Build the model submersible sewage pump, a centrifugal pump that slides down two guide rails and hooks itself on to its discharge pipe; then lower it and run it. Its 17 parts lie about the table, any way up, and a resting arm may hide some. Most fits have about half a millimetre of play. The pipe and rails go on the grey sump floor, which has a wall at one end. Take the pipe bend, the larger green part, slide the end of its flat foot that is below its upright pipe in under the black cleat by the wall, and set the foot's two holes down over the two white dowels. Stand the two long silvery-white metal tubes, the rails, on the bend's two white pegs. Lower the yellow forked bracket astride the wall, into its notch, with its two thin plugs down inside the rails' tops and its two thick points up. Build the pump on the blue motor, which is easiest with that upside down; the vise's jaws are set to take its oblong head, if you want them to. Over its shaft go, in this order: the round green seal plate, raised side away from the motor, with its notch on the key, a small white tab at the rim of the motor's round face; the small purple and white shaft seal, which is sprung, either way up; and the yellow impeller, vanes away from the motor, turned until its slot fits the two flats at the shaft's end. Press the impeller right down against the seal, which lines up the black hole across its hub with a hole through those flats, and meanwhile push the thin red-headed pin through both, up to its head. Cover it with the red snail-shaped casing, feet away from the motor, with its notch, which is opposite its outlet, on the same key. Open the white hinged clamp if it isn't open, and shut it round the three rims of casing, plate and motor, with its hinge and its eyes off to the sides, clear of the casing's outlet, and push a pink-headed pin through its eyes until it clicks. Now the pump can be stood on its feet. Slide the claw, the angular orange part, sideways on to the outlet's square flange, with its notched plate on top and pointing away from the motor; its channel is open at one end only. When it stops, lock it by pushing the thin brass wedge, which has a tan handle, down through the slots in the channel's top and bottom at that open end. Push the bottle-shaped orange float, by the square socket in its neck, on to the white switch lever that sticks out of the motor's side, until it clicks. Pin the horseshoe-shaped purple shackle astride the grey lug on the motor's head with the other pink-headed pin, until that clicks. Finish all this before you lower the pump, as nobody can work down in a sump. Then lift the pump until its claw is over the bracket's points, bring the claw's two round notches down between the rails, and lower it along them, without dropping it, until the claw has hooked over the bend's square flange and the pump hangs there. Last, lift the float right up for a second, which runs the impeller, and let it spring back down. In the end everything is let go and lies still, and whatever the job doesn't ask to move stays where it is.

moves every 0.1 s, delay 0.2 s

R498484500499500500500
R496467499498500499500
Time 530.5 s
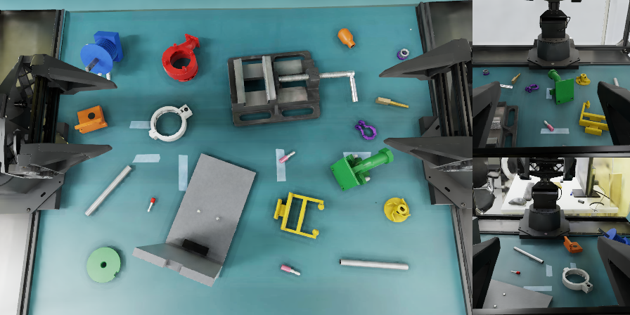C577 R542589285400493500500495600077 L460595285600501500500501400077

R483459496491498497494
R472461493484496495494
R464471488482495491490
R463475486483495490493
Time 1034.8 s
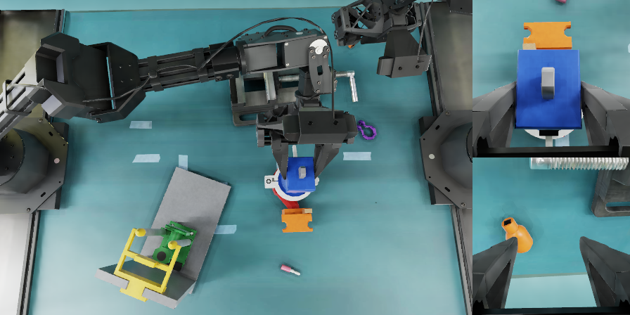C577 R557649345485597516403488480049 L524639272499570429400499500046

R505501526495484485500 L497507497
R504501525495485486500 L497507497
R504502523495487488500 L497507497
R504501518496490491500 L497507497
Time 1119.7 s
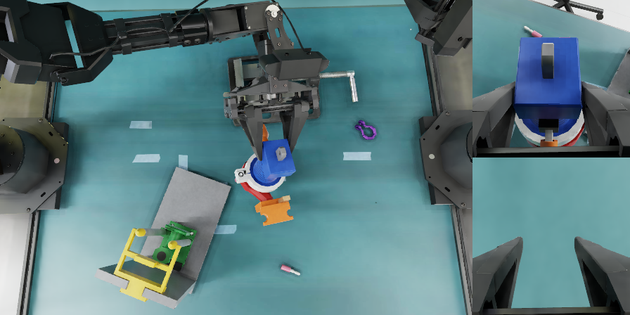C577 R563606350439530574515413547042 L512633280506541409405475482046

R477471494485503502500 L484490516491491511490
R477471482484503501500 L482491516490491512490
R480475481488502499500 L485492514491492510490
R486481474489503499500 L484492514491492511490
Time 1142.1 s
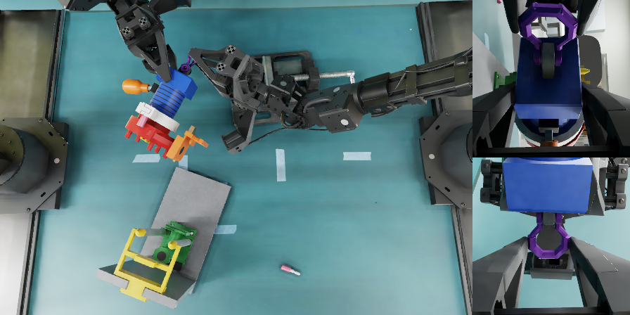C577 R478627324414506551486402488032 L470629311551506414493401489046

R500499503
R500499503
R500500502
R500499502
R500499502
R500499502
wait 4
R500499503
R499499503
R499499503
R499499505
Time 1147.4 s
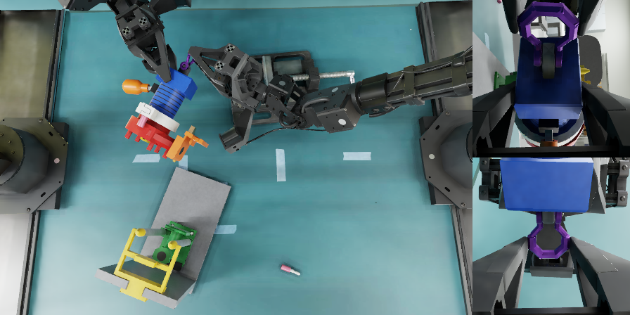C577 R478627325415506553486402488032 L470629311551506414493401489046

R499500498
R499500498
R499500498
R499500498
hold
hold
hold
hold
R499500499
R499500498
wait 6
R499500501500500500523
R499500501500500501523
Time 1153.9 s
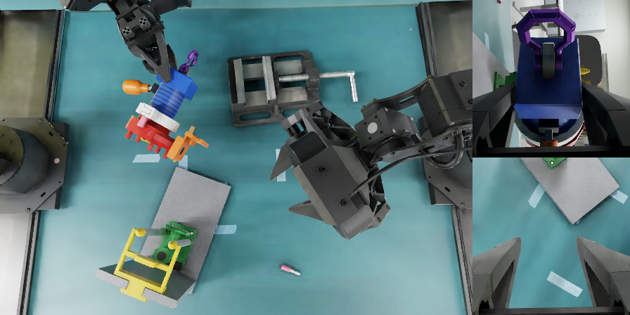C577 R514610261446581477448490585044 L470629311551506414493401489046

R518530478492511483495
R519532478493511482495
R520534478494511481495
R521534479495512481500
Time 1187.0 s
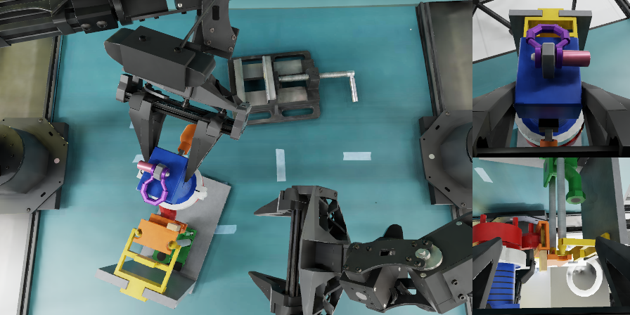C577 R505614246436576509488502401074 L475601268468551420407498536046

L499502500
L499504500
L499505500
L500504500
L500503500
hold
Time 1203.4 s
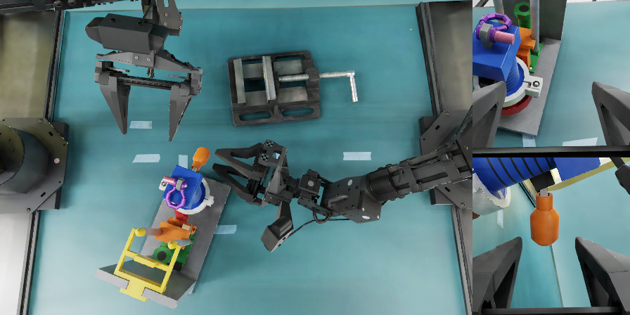C577 R487641282406500535514408536042 L462621286484548414401494515068

R490506502
R491506502
R491506502
R492506503
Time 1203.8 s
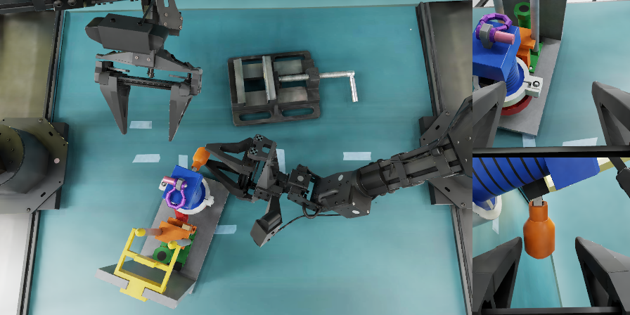C577 R483641283406499535514408536042 L462621286484548414401494515068

R492506503
R494505501
R497506500
R499505499
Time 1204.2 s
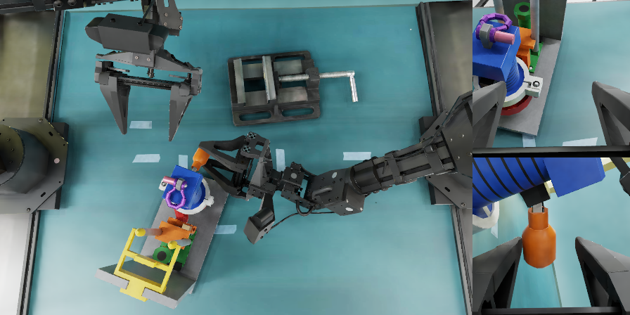C577 R480641284406499535514408536042 L462621286484548414401494515068

R499506500
R499506500
R499506500
R500504499
R500502500
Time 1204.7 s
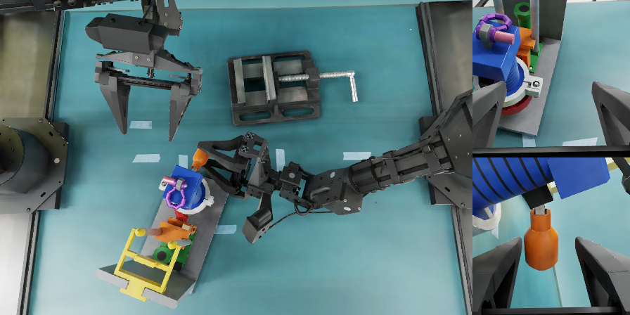C577 R480641284406500535513408536042 L462621286484548414401494515068

hold
hold
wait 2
R500500500500500500471
R500500500500500500471
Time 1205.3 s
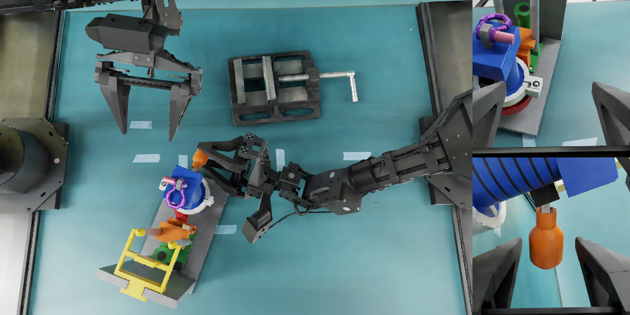C577 R480642284406500534513407535042 L462621286484548414401494515068

R500500500500500500483
R500500500500500500490
R500500500500500500490
R500500500500500500490
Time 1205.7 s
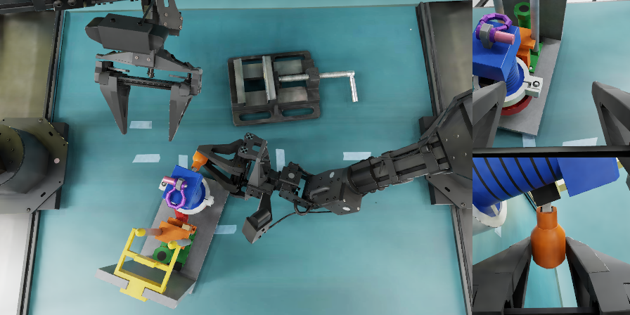C577 R480642284406501534512407535024 L462621286484548414401494515068

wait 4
R500497500508500497490
R500494500515500495490
R501491500519500493490
R501491500519500493490
R501491499519500492490
R502491499520500492490
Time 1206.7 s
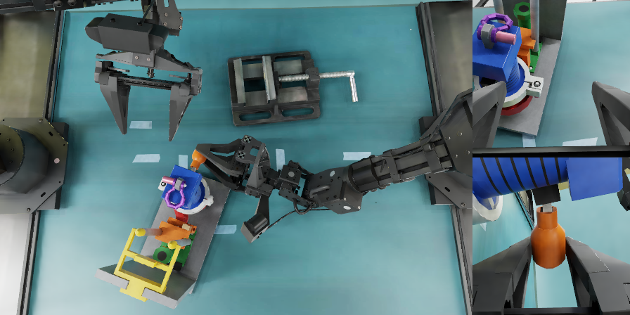C577 R479640285406499535507402518024 L462621286484548414401494515068

R502491498520500492490
R502491498519500492490
R502492497519500492490
R502492497519500492490
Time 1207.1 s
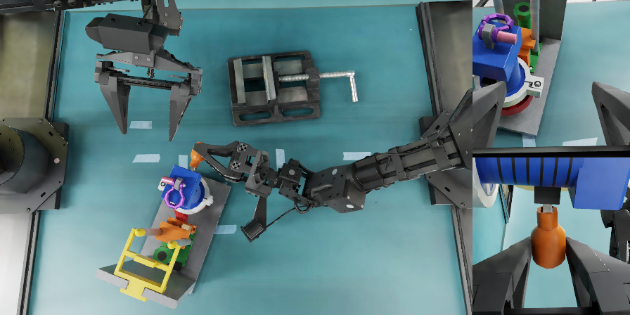C577 R479638285406499535498400492024 L462621286484548414401494515068

R502492496519500491490
R501493496519500491490
R501495496513500494490
R502497497507500497490
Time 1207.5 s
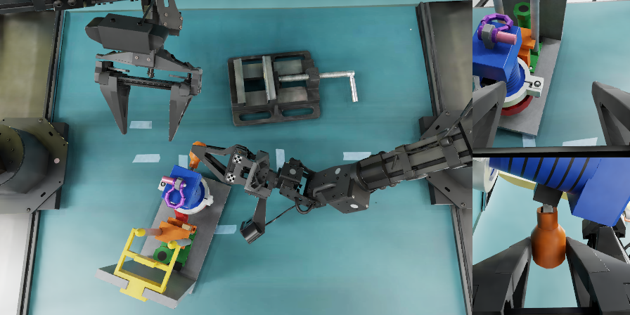C577 R479635285406499535490405470024 L462621286484548414401494515068

R502499498503500498490
R502499498
R502499499
R502499499
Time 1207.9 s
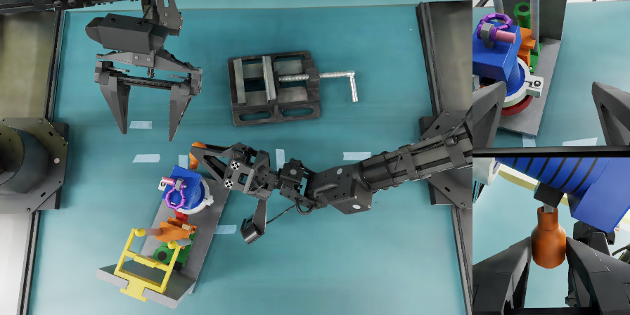C577 R479634284406499535486410460024 L462621286484548414401494515068

R502500499
R501500498
hold
hold
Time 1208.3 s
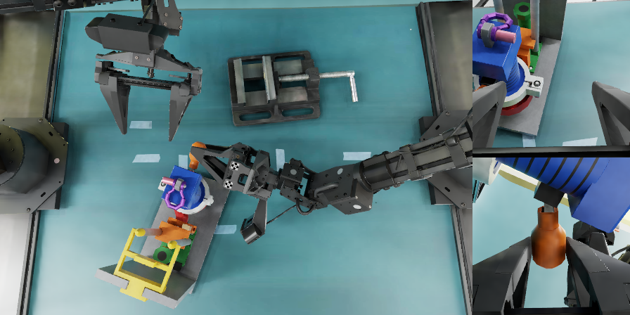C577 R479634284406500535485410459024 L462621286484548414401494515068

hold
hold
hold
hold
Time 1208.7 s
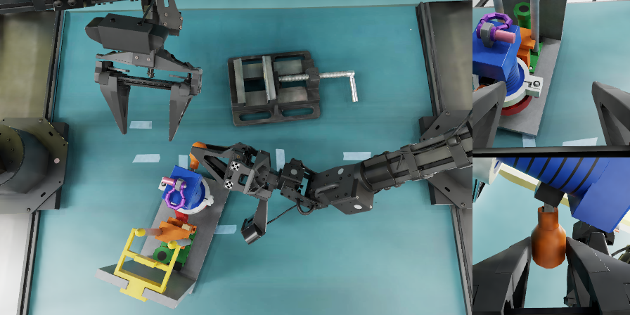C577 R479634284406500535484410459024 L462621286484548414401494515068

hold
hold
hold
hold
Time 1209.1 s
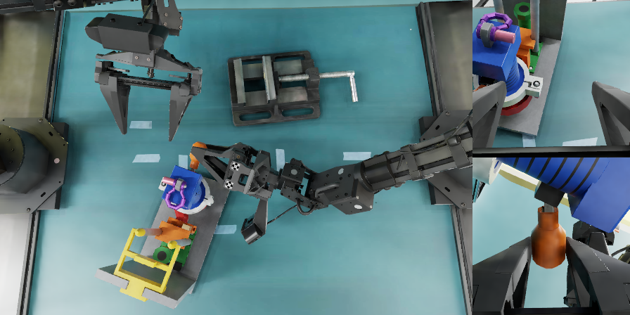C577 R479634284406500535484410459024 L462621286484548414401494515068

hold
hold
hold
hold
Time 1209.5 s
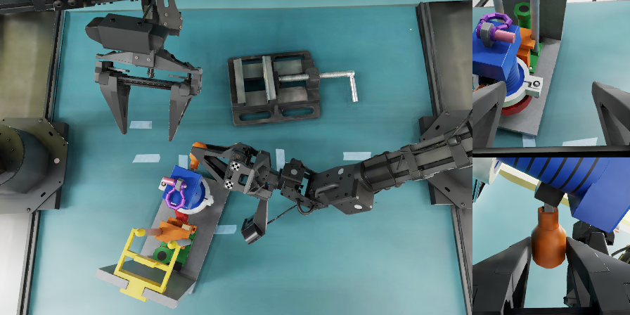C577 R479634284406500535484410459025 L462621286484548414401494515068

hold
hold
hold
hold
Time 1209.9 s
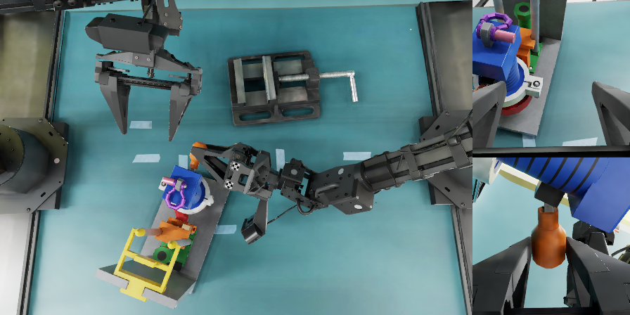C577 R479634284406500535484410459025 L462621286484548414401494515068

hold
hold
hold
hold
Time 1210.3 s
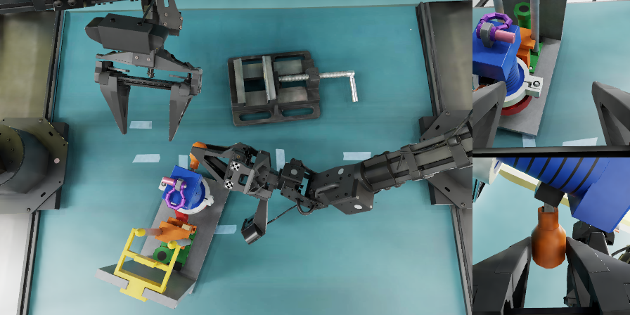C577 R479634284406500535484410459025 L462621286484548414401494515068

hold
hold
hold
hold
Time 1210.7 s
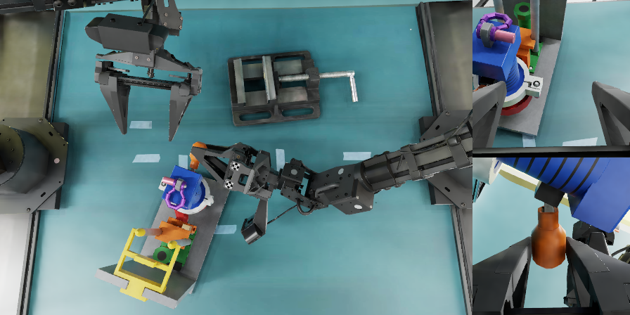C577 R479634284406500535484410459025 L462621286484548414401494515068

hold
hold
hold
hold
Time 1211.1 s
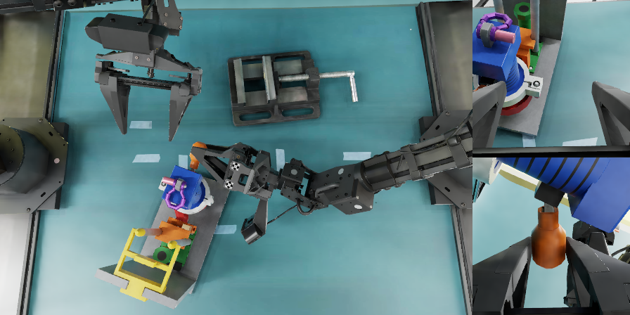C577 R479634284406500535484410459025 L462621286484548414401494515068

hold
hold
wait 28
R501501500500500500514
R500500501500500500507
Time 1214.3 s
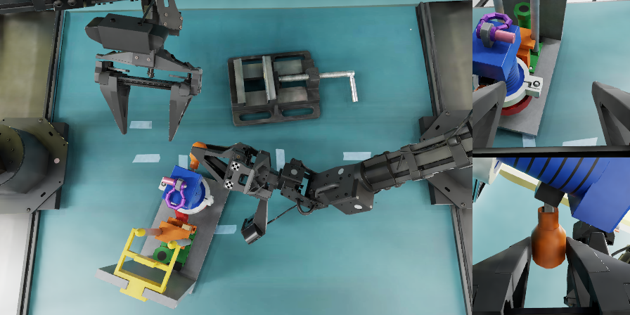C577 R479634284406500535484410459024 L462621286484548414401494515068

R500500500
hold
hold
hold
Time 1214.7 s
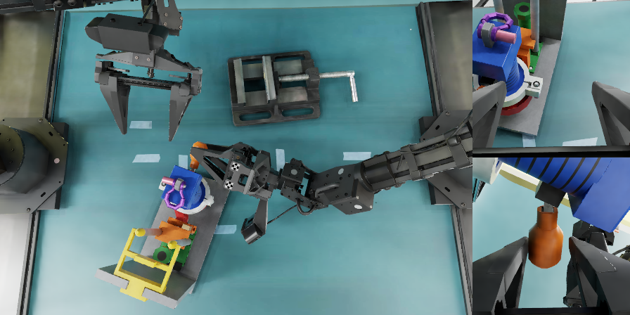C577 R479634284406500535484410459031 L462621286484548414401494515068

hold
R501502500496500501508
R501503501493500503508
R501505502486500505505
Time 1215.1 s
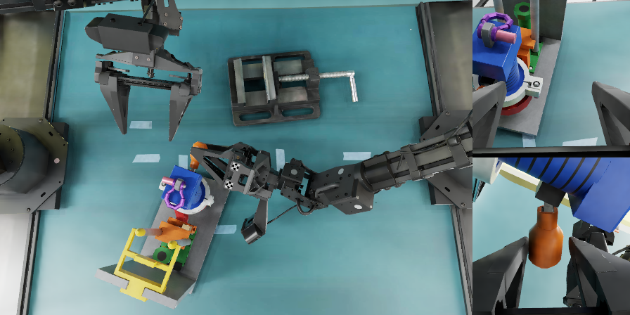C577 R479634284406500535484410459033 L462621286484548414401494515068

R501508502482500507500
R501510502480499507500
R501510502480499507500
R501511501480500507500
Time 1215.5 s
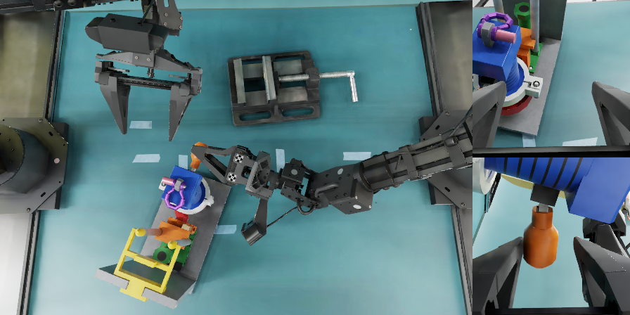C577 R480635285406500535491403476039 L462621286484548414401494515068

R500510501481500508500
R500511500480500508500
R500510500480500508500
R499509499480500508500
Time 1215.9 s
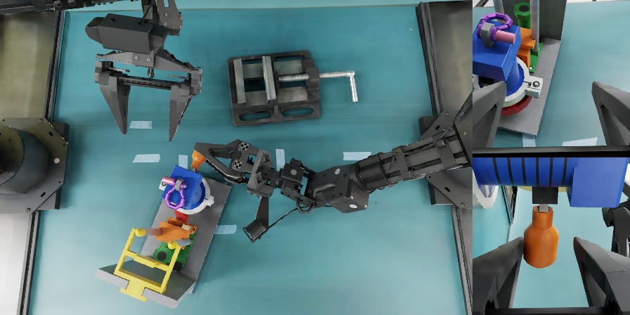C577 R480638285406500535500400501039 L462621286484548414401494515068

R499509498480500508500
R502507497483500507500
R506505495486500506500
R514504492492499503500
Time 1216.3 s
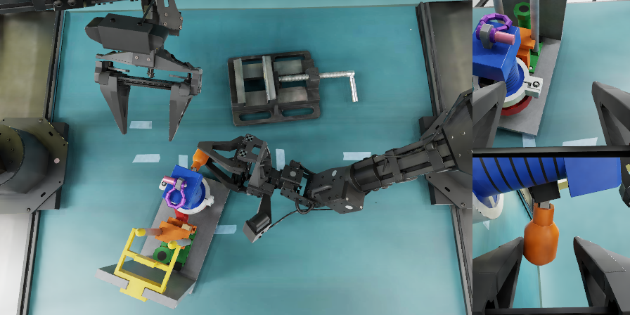C577 R480641285406500535509404526039 L462621286484548414401494515068

R521504489497499500500
R526501488
R527495488
R528483488
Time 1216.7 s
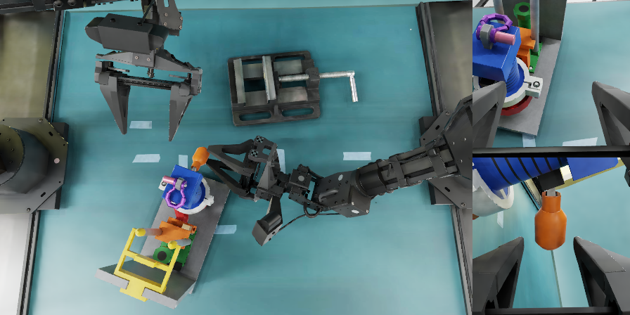C577 R485643283406501535511406534039 L462621286484548414401494515068

R528472489
R524470490
R521473492
R513485496
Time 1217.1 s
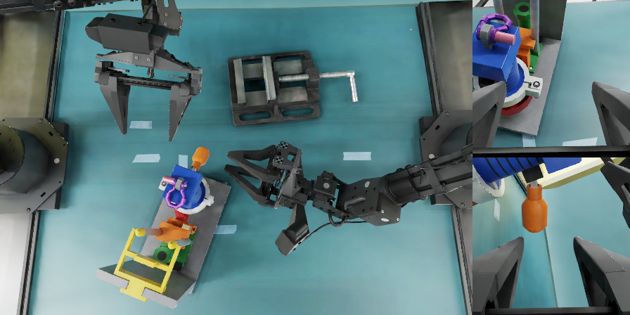C577 R494638279406500534512407534039 L462621286484548414401494515068

R506494497
R502499499
hold
hold
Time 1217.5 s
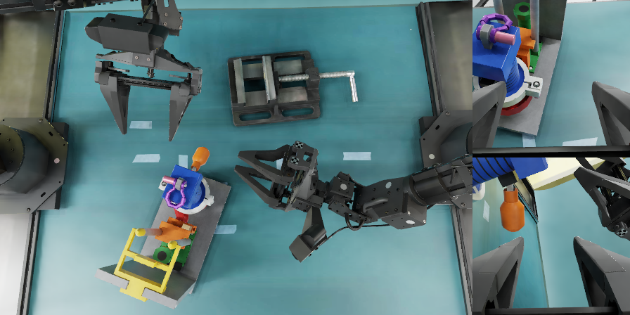C577 R498632278406500535513407534039 L462621286484548414401494515068

hold
hold
hold
hold
hold
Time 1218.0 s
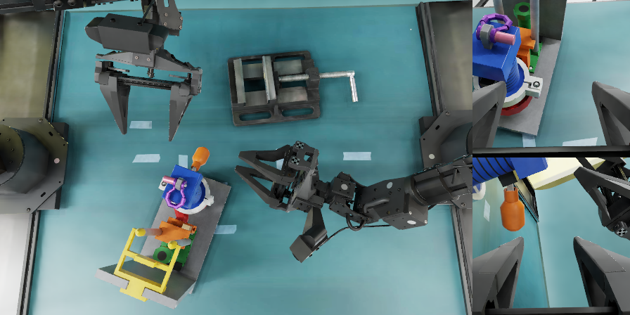C577 R498632278406500535512407535039 L462621286484548414401494515068

hold
hold
hold
hold
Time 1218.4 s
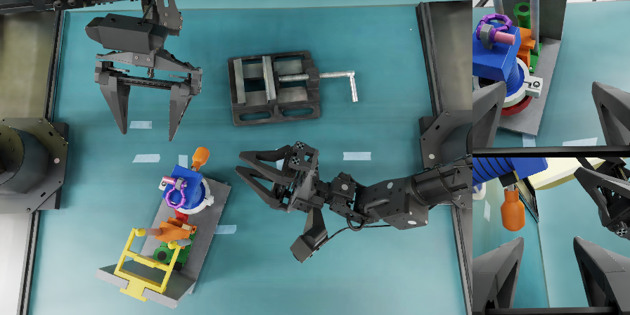C577 R498632278406500534512407535039 L462621286484548414401494515068

hold
hold
hold
hold
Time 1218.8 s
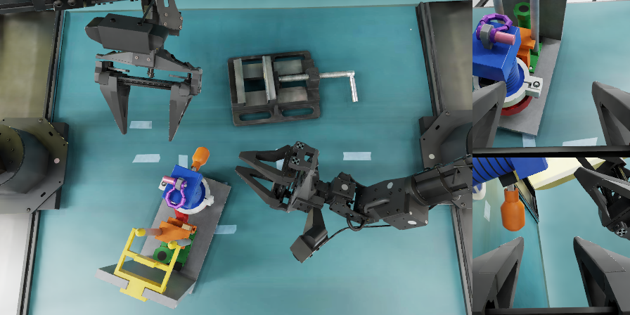C577 R498632278406500534512407535039 L462621286484548414401494515068

hold
hold
hold
hold
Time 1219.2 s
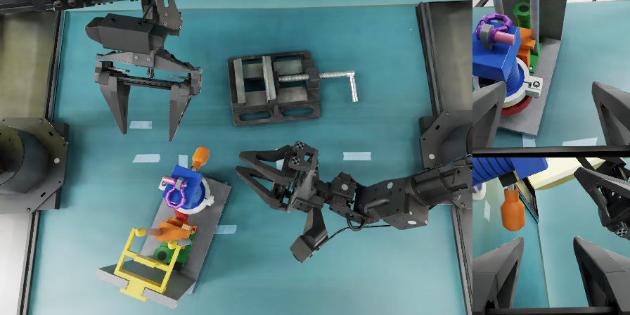C577 R498632278406500534512407535039 L462621286484548414401494515068

done
